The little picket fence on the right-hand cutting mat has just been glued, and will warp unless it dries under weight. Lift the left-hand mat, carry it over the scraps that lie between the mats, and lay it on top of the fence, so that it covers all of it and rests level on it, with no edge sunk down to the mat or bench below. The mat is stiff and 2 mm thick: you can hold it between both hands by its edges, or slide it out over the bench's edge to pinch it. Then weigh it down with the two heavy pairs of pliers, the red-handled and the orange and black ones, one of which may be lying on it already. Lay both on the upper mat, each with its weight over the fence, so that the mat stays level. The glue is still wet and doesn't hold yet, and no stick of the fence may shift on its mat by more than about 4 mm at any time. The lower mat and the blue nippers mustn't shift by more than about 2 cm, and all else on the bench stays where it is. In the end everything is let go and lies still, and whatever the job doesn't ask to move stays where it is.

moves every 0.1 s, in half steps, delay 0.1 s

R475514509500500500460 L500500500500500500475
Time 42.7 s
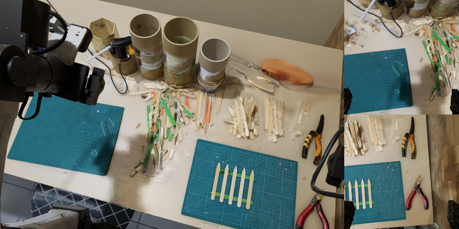C566 R585627280516589544594500466094 L454628325514588545595501469094

R450528516500500500460 L500500500500500500475
R446528517502500500466 L500500500500500500488
R444518517506504497485
R447512520511510494492
R436518525509508494500
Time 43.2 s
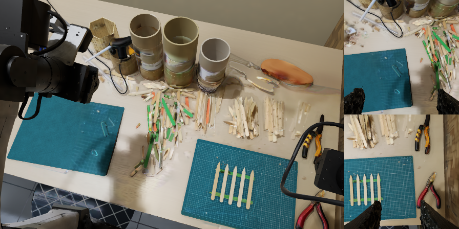C566 R576634282512591540595501470041 L454628325514588545595501469070

R461510518509510496500
R465510521506512499500
R458514523504510499500
R436526527498504502500
R455522519
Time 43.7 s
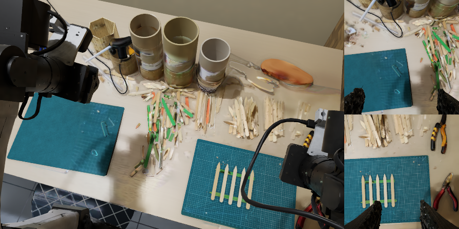C566 R564639286512591541595500470041 L454628325514588545595501469070

R459528522496506503500
R454534523494506503500
R434542529491500504500
R454532523493502503500
R456532523493504503500 L486516501
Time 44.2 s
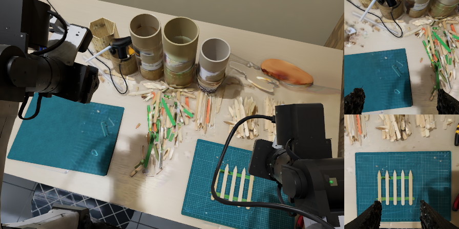C566 R551645290508593537596502473041 L454628325514588545595501469070

R449532522494504503500 L470532504
R432540526491500504500 L458544504
R451532522493502503500 L472522503506504497500
R451532522493502503500 L474516503507508497500
R443530523495502505500 L471522506507510497500
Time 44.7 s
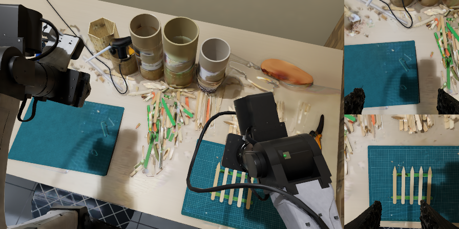C566 R539653294504596529597503475041 L447637326510591541596501473070

R426534527493498507500 L456542502501508496500
R443524523495498505500 L472528501503508495500
R442522526495500507500 L474528505499510496500
R434518529496500511500 L471534508495510497500
R415522535494496513500 L456552506487508498500
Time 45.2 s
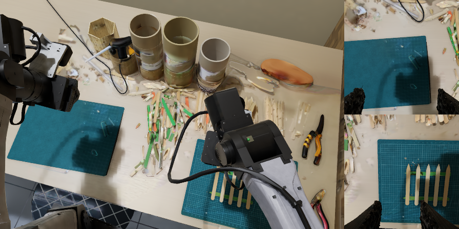C566 R529661297503597523597502477041 L438644326510592539596501473070

R434516527496498511500 L471546506489508496500
R434516525496498511500 L473548507487510496500
R429518524494498511500 L469548506487508496500
R412524531492496514500 L454560507483506495500
R431520522494496511500 L468550502487506494500
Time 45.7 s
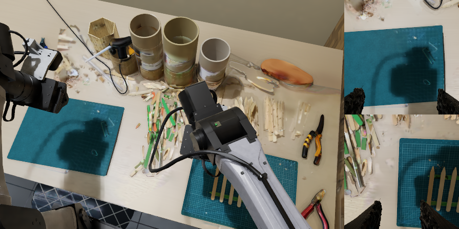C566 R519666301499598519598505479041 L430652327508595531596500473070

R430522520492496512500 L468550502487506496500
R429520520492498512500 L465550501487506496500
R414528527490496512500 L454562503481504498500
R432524515490496510500 L465552499483504497500
R431526513490496510500 L463552497484506499500
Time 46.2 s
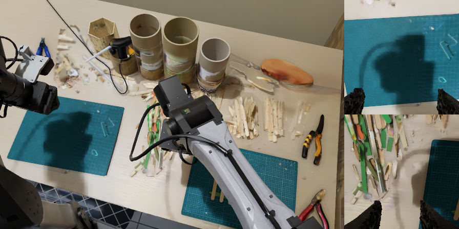C566 R505673306494599513598509482041 L420664328509598520597496475070

R428524516490496510500 L456552496484504501500
R413530523488496511500 L444564497480502502500
R433526511487496509500 L456550496482502501500
R434532505485496507500 L457546498482504501500
R434530505483496509500 L451544499484504501500
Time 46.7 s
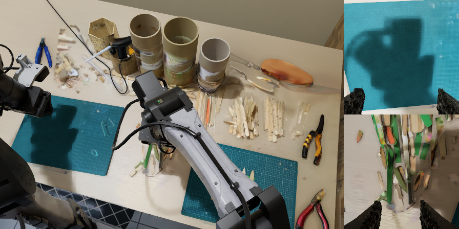C566 R493679311489599509598513484041 L412674329509599510597494476070

R419534512483494509500 L439552502480502502500
R438532496483494505500 L453538499486502503500
R441536489482496503500 L453538501486504503500
R441534489482498501500 L453536501488504502500
R433534499486498503500 L445544502486502501500
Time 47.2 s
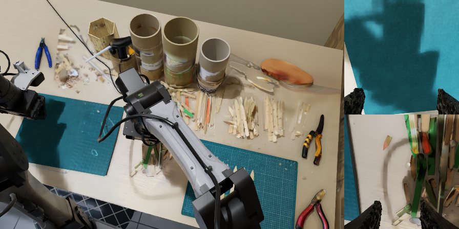C566 R480685316484599505598517487041 L403684330508600500597493476070

R444534493486498501500 L455540497486502501500
R456534482483500497500 L463532497490504500500
R466528482485500497500 L469522498496504501500
R469524486487502496500 L471520497
R476524480487500496500 L473520497
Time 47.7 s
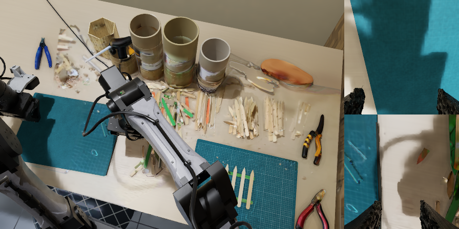C566 R470690320481598504597519488041 L396691331507600495597492477070

R479524478487500496500 L479518496
R487522474487500494500 L487514494495504497500
R493522475487500496500 L491512496495504497500
R495526476487500496500 L493514495
R499530476487500496500 L495516495
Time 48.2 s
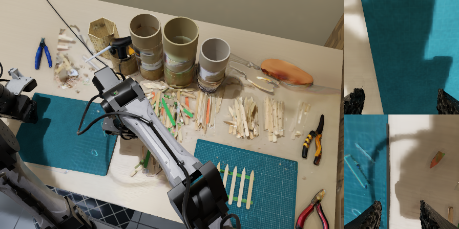C566 R466692321481598504597519487041 L392695331506600496597493476070

R499532476487500496500 L497516493
R499536476487500496500 L498518490495500497500
R499532476489500496500 L500516488493500495500
R496526480491500498500 L501516484493500495500
R495520483492498500500 L504514481491500494500
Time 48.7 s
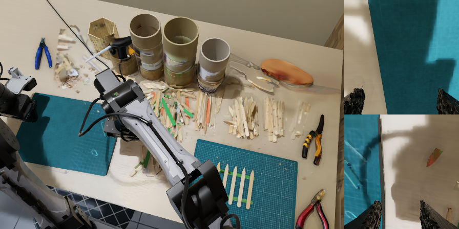C566 R467694320483598502598517486041 L391696333505600498597495476070

R493512485494498499500 L504512481491500494500
R493510485494498499500 L504512481491500494500
R493510483494498499500 L504512479491500494500
R493510485494498499500 L504510481493502495500
R495510487 L507504484493502495500
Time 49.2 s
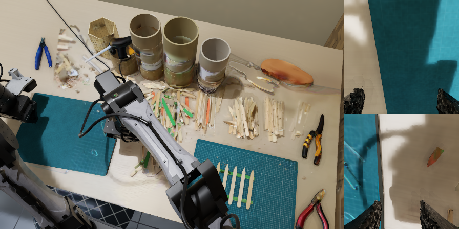C566 R467695319483599501598517486041 L391697332505600497597494476070

R498510492 L509502486493502495500
R501508496 L510502488495502497500
R504506497 L506502491
L505500495
R502494500 L504498497
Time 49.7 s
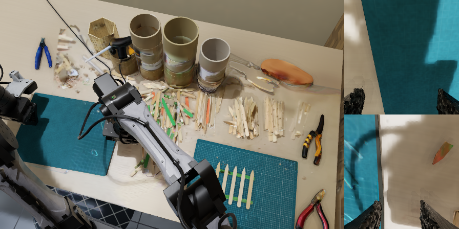C566 R466697318483599499598517487041 L391698331507600494597492476070

R502492500
R500492502
R500494502
R500494502
hold
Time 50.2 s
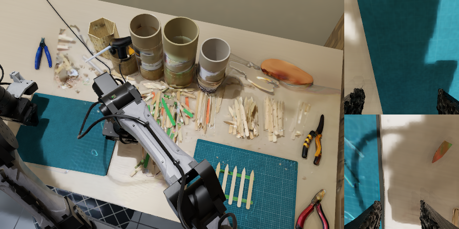C566 R466696318483599499598517487041 L392698330507600494597491475070

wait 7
R502506500 L498500502
R502510500 L496504503
R502514502 L496510503
R502516502 L496514503
R499514504 L497516505
R499514506 L493516507
